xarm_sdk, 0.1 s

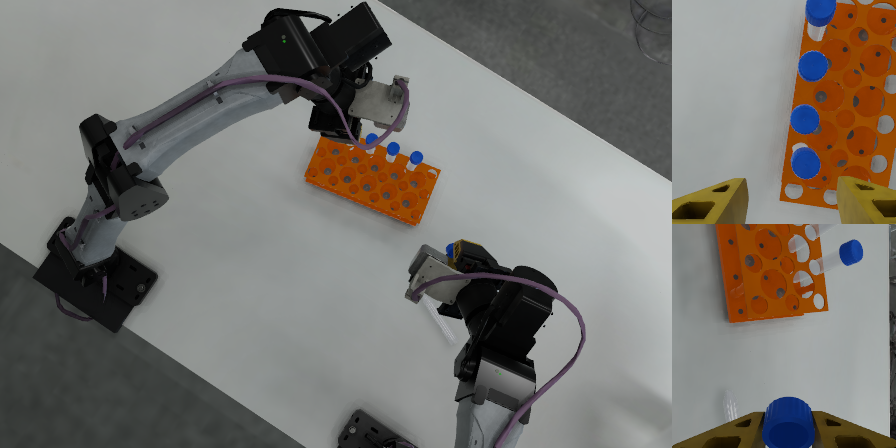R 334 -188 158, 49 48 -73, 82 4 57, 20. L 427 50 172, 14 -36 -92, -94 -34 0, 40. Camera 211 -50 971, 8 5 -100, 55 -84 0
right.set_servo_cartesian([334.4, -188.3, 157.8, 142.1, -21.7, 108.9])
right.set_gripper_position(179)
left.set_servo_cartesian([427.2, 50.2, 171.7, -179.9, -22.9, -69.9])
left.set_gripper_position(359)

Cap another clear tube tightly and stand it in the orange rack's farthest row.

right.set_servo_cartesian([317.8, -156.5, 195.4, 128.4, -28.0, 119.0])
right.set_gripper_position(71)
left.set_servo_cartesian([437.2, 25.5, 172.4, -183.3, -29.4, -64.8])
left.set_gripper_position(365)
